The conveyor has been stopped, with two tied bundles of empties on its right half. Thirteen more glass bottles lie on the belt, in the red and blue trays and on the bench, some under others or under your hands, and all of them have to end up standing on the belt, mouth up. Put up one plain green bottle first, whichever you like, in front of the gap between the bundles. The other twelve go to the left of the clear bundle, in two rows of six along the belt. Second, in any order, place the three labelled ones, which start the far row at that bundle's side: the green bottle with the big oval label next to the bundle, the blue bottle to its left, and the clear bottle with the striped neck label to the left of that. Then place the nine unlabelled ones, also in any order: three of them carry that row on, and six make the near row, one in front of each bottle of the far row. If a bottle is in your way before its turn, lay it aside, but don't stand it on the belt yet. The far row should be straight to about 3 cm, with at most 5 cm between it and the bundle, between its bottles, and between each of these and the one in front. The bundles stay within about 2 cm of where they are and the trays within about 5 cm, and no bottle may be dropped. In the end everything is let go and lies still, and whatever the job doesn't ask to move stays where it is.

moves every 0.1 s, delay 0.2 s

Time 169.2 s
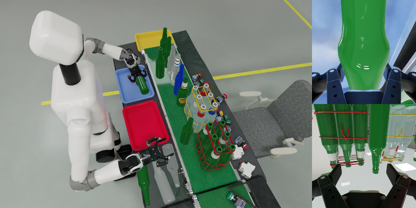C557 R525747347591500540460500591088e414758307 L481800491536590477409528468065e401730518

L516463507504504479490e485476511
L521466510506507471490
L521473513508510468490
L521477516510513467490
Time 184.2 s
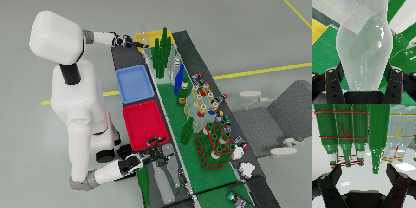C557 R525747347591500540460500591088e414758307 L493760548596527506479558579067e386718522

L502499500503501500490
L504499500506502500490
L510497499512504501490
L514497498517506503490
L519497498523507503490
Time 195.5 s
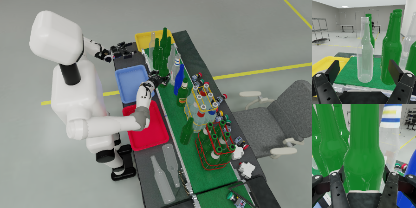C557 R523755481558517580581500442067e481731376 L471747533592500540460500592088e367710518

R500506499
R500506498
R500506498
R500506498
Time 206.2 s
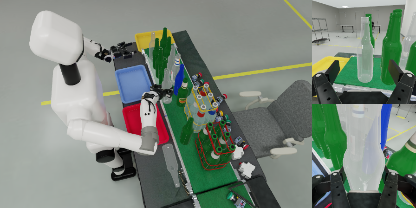C557 R526750446551542575585490448065e493724342 L471747533591500540460500591088e367710518

R501515528508504503490
R501521520505503503490
R500523514503501502490
R501519506
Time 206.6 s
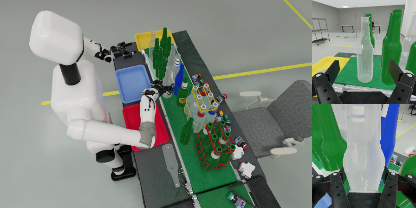C557 R527753456555535576581498442065e489730351 L471747533591500540460500591088e367710518

R500514502
R499507500
R499505500
R498505499
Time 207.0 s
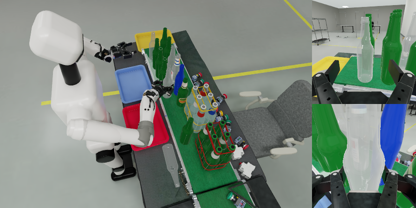C557 R528758459555533577581500441065e487734355 L471747533591500540460500591088e367710518

R498505499
R498505499
R498505499
R498505499
R499505499
R499504499499500501516
R499504499499500501516
R499504499499500501514
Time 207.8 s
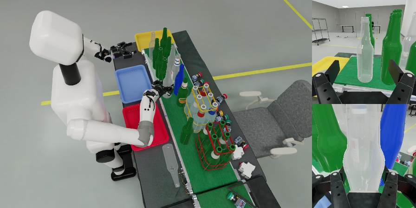C557 R528758459555533577581500441065e487734355 L471747533591500540460500591088e367710518

hold
hold
hold
hold
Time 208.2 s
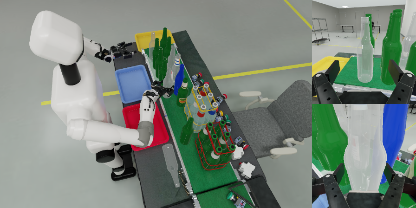C557 R528760459555534576581500442079e487734354 L471747533591500540460500591088e367710518

R497499496
R494500491
R485498480
R479495472
R477494459501499503500
R477494450504499506500
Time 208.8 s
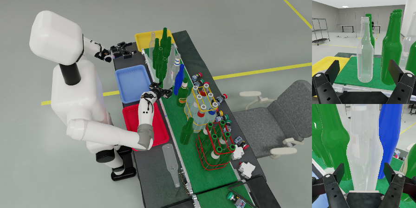C557 R524759453555534576581500441079e487735348 L471747533591500540460500591088e367710518

R484499437508501513500
R488502431511502519500
R495506426512506523500e461510427
R498507426513509526500e455506433
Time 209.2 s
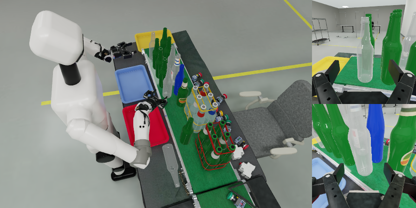C557 R515757432549534580580517443079e482736326 L471747533591500540460500591088e367710518

R500509426513515529500
R502508427511518530500
R501508431509521530500
R503508434507524529500
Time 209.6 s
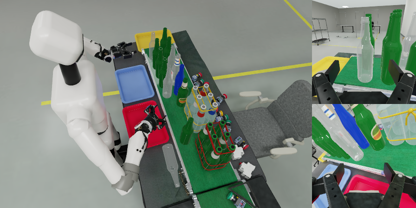C557 R514759403548538579556556439079e466736300 L471747533591500540460500591088e367710518

R502509439505525528500
R503509441503526528500
R504509443502527527500e477494485
R505509445501527526500e482496490
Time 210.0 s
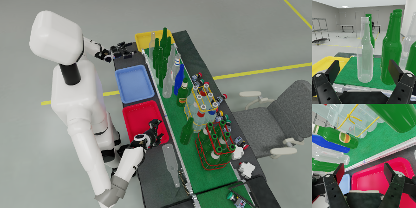C557 R515762377554552566504577436079e453731287 L471747533591500540460500591088e367710518

R504511448501527525500
R507512448500527524500
R507515452500526523500
R509517455500526522500e505492498
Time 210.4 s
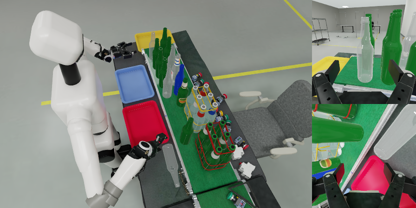C557 R516766357553569549457572445079e447728283 L471747533591500540460500591088e367710518

R510521464500523519500e511488498
R512522468498519515500
R511523480499513511500
R511523489500508507500
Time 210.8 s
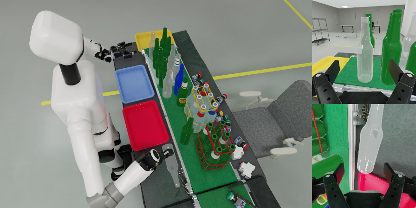C557 R519775338541586529418549472079e449727282 L471747533591500540460500591088e367710518

R507517496501504504500e510495502
R505512499500502502500e509488498
R503504497
hold
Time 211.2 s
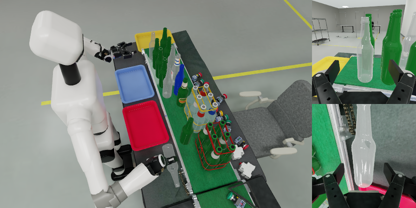C557 R522783334536590526411541481079e452728284 L471747533591500540460500591088e367710518

hold
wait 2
R503506502501500500495
R506512502500500500495
R509521502
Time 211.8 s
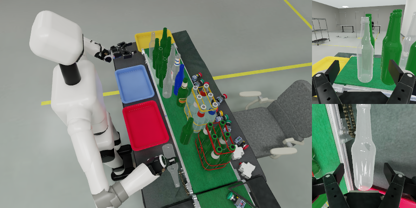C557 R523784333535590524410540481079e453726284 L471747533591500540460500591088e367710518

R511526503e512503508
R510528504e513500508
R512524500
R509518502
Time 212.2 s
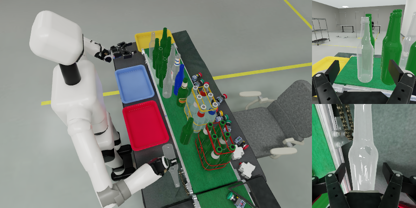C557 R527793334535590525410540482075e456729287 L471747533591500540460500591088e367710518

R506514503
R503507502501500500460e505497502
R501502501501500500460e504494499
R500500498499500500460
